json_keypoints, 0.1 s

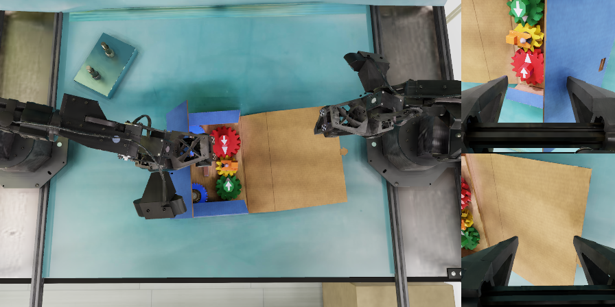R 15 -255 124, -3 36 -93, 6 -93 -36, 61. L -46 43 153, 4 -35 -93, -5 93 -36, 64. Camera -160 -29 823, 18 0 -98, 0 -100 0
{"right": {"points": [18.7, -298.3, 235.4, 13.1, -216.9, 138.5, 17.8, -292.5, 108.9]}, "left": {"points": [-50.8, 86.0, 265.0, -48.5, 82.5, 137.9, -44.2, 4.3, 167.8]}}

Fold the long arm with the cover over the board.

{"right": {"points": [18.7, -298.3, 235.5, 13.3, -217.3, 138.3, 17.9, -292.2, 109.0]}, "left": {"points": [-50.6, 86.7, 270.5, -48.4, 81.5, 143.5, -43.5, 3.7, 174.5]}}
